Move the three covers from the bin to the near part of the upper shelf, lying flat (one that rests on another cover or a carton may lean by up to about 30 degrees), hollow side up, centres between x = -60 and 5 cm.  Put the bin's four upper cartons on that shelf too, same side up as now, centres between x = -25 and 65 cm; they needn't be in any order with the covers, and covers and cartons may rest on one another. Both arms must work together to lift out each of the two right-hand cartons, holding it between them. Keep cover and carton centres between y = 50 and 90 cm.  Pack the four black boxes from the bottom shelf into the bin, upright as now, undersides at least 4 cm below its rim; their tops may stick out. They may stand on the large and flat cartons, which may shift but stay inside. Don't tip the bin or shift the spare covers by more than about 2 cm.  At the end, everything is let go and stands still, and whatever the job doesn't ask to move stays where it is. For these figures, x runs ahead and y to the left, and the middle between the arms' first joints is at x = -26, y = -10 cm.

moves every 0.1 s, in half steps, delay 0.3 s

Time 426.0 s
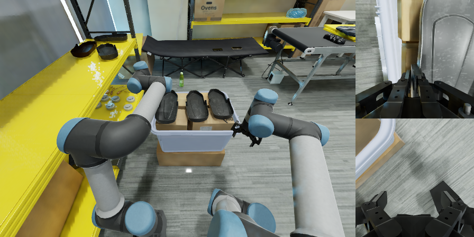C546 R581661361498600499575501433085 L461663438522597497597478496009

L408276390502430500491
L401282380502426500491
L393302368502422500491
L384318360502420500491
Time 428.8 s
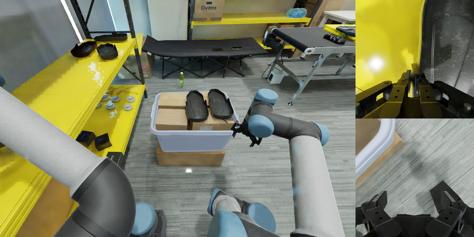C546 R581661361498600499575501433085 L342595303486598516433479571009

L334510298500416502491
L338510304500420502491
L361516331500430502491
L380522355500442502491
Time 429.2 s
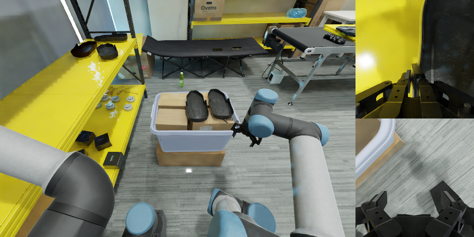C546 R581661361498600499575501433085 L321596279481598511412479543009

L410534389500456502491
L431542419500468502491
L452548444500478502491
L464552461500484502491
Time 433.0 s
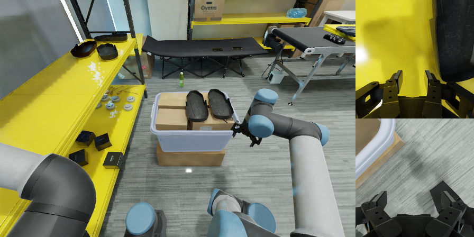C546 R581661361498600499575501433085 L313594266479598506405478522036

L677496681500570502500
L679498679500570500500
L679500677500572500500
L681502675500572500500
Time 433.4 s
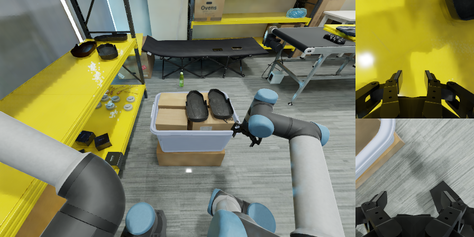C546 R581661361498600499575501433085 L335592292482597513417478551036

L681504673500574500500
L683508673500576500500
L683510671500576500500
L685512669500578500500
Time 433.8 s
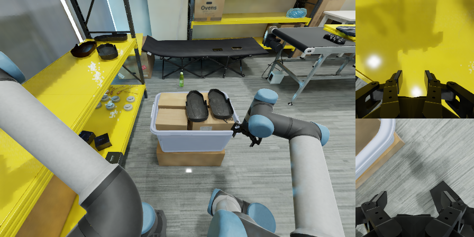C546 R581661361498600499575501433085 L356593314486597517436478573036

L685514667500580500500
L687516665500580500500
L687518665500582500500
L689520665500582500500
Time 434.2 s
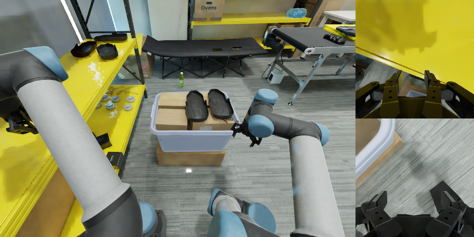C546 R581661361498600499575501433085 L377594336492597521462478590036

L689522665502582500500
L689522665502582500500
L687524665502582500500
L687524665500584500500
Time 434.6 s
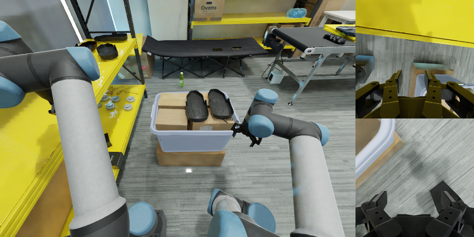C546 R581661361498600499575501433085 L399596357500598522494478597036

L687526665500584500500
L686528661500582500500
L686532659500582500500
L686542655502580500500
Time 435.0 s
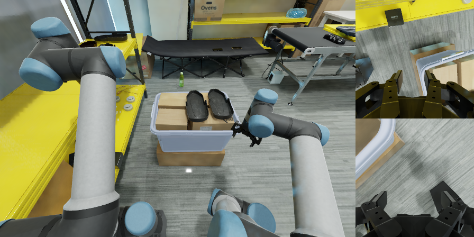C546 R581661361498600499575501433085 L421599377508597521527478594036

L686550651502580500500
L686560647502578500500
L686568641502578500500
L685580635502576500500
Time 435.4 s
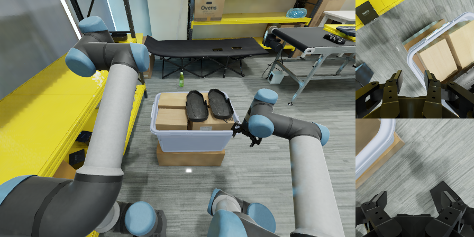C546 R581661361498600499575501433085 L441603394513598517554478581036

L685588631502574500500
L685600625500572500500
L685608621500572500500
L674608611500568500500
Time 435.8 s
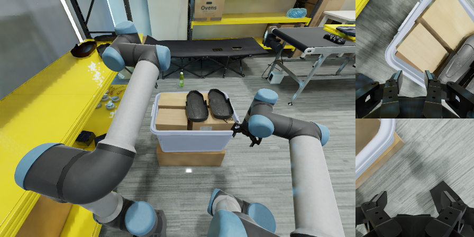C546 R581661361498600499575501433085 L465612414519598512579478557036

L666606604500564498500
L639592585502552498500
L617576571502544498500
L580552547502530500500
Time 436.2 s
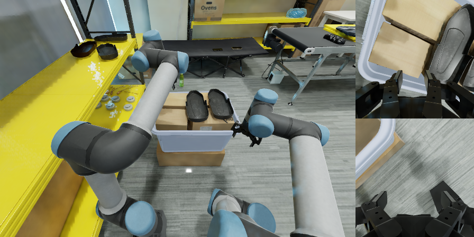C546 R581661361498600499575501433085 L487625429521598505593478531036

L549530530502518500500
L527514517500510500500
L512504510
L506500504
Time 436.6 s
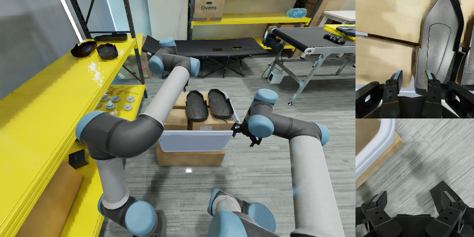C546 R581661361498600499575501433085 L502635438522597501597478513036

L502498502
hold
hold
hold
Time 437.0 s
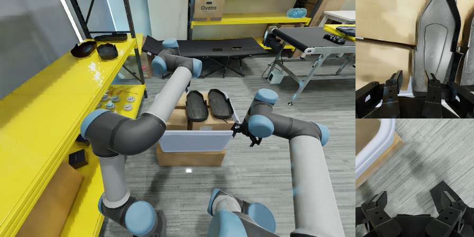C546 R581661361498600499575501433085 L504637439522597501597478510036

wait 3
L504520500
L510540500500502500500
L518576499500506500500
L526606499502508500500
L530622499502510500500
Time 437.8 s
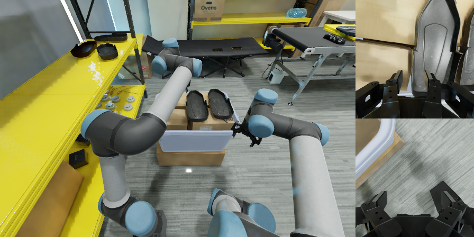C546 R581661361498600499575501433085 L504637439523597500597477509036

L532628497502510500500
L528618497500508500500
L524606497
L522596497
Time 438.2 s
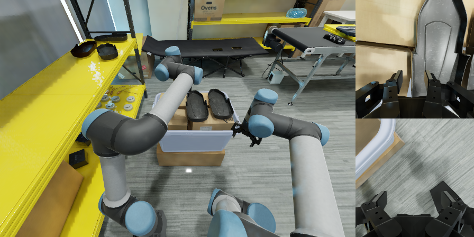C546 R581661361498600499575501433085 L507648439523597500597477507036

L520588497
L514566497500500500464
L510546498500500500464
L506528498500500500464
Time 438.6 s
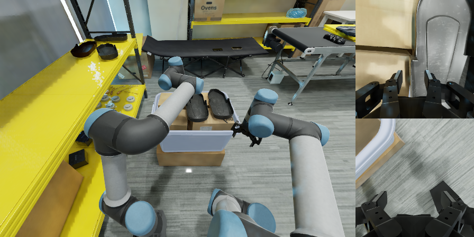C546 R581661361498600499575501433085 L510659439523597500597477504036

L502516498
L502510500500500500473
L500508500500500500487
L500506500
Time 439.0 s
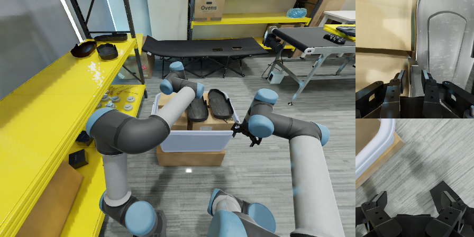C546 R581661361498600499575501433085 L512666439523597500597477504020

hold
hold
hold
hold
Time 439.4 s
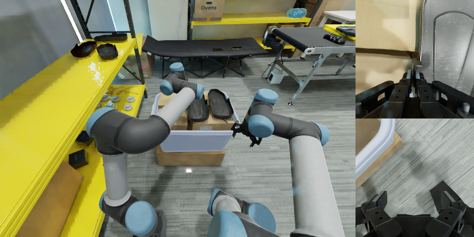C546 R581661361498600499575501433085 L512667439523597500597477504005

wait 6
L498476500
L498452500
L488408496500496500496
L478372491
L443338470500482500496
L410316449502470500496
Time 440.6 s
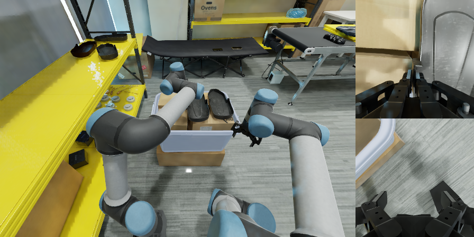C546 R581661361498600499575501433085 L512666439523597499597477504005

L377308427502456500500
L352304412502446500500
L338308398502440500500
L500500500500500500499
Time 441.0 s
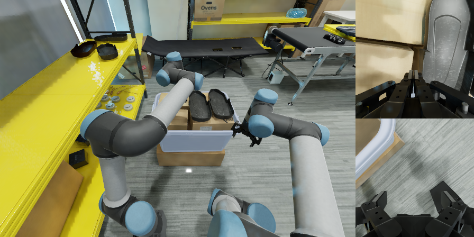C546 R581661361498600499575501433085 L506649436522597500597478510001

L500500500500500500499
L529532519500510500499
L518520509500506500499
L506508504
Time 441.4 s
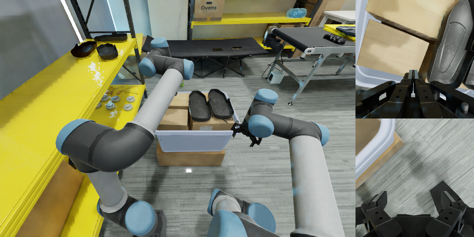C546 R581661361498600499575501433085 L493632428522597504594478527001

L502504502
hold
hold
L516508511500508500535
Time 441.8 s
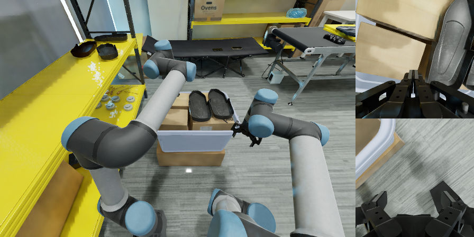C546 R581661361498600499575501433085 L496635430522597504595478523001

L535514523500514500535
L562524540500524500535
L582530553502532500535
L586532555502532500526
L586530553502532500512
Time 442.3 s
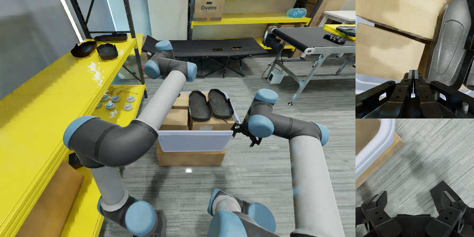C546 R581661361498600499575501433085 L497636431522598503595478521006

L564522540502524498500
L543512526500516498500
L525506515500508500500
L512500508
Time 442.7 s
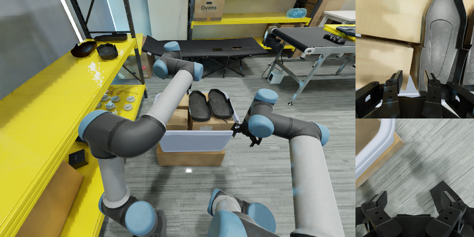C546 R581661361498600499575501433085 L507640437522598501597478508036

L506498504
hold
hold
hold
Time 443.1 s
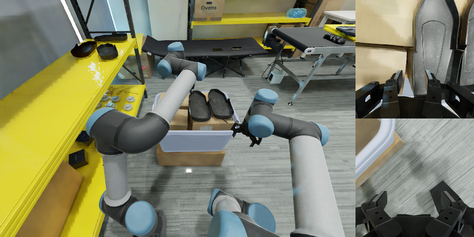C546 R581661361498600499575501433085 L511641440523597499597477504036

hold
hold
hold
hold
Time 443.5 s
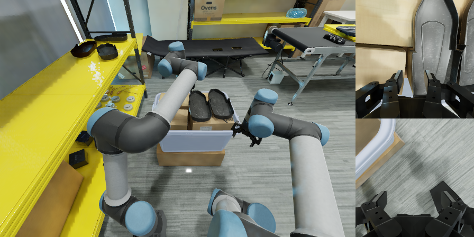C546 R581661361498600499575501433085 L511641440522597499597478503036

L504526498
L508550498500498498500
L516588495500496498500
L522616493500494498500
L524622493500494498500
L526618493
L524606495
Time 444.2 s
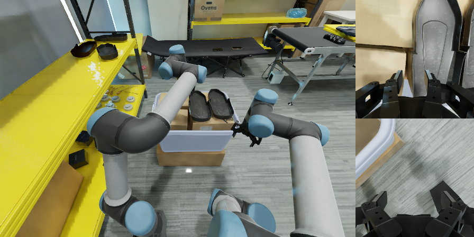C546 R581661361498600499575501433085 L512647440522597500597478504036

L522596495
L516572497500498500464
L510550498500498500464
L506530498500500500464
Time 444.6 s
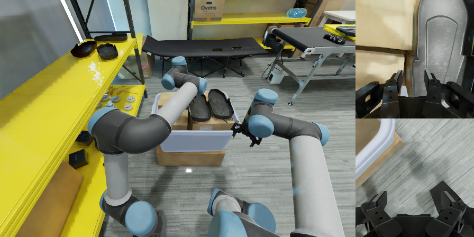C546 R581661361498600499575501433085 L515661440523597500597477506036

L502518498
L502510498500500500473
L500508498500500500487
L500506500500500500491
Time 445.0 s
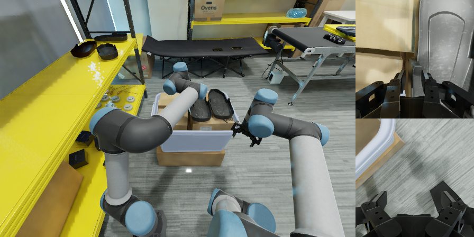C546 R581661361498600499575501433085 L517667439523597500597477507020

L500504500500500500491
L500502500500500500491
hold
hold
